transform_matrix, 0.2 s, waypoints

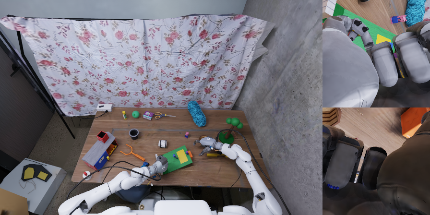R 518 -227 94, -6 25 -97, -96 -27 -1, 77, tips -68 -125 231, -66 -216 231, -26 -142 131, -7 -150 124, 12 -154 121. L 427 67 112, 82 14 -56, 24 -96 12, 19, tips -51 151 225, -52 180 226, -20 146 129, -1 149 124, 18 153 119. Camera -65 66 1251, 66 -1 -75, 0 -100 0
right matrix: 0.260 -0.964 -0.059 0.518 -0.931 -0.266 0.251 -0.227 -0.257 -0.010 -0.966 0.094; gripper: 0.077; thumb: -0.068 -0.125 0.231; index: -0.066 -0.216 0.231; middle: -0.026 -0.142 0.131; ring: -0.007 -0.150 0.124; little: 0.012 -0.154 0.121
left matrix: 0.524 0.241 0.817 0.427 0.230 -0.964 0.137 0.067 0.820 0.116 -0.560 0.112; gripper: 0.019; thumb: -0.051 0.151 0.225; index: -0.052 0.180 0.226; middle: -0.020 0.146 0.129; ring: -0.001 0.149 0.124; little: 0.018 0.153 0.119

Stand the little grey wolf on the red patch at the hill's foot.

right matrix: 0.257 -0.965 -0.060 0.518 -0.931 -0.263 0.252 -0.227 -0.259 -0.009 -0.966 0.095; gripper: 0.080; index: -0.066 -0.215 0.231
left matrix: 0.523 0.237 0.819 0.428 0.227 -0.964 0.134 0.066 0.822 0.116 -0.558 0.113; gripper: 0.000; thumb: -0.051 0.150 0.225; index: -0.052 0.179 0.226
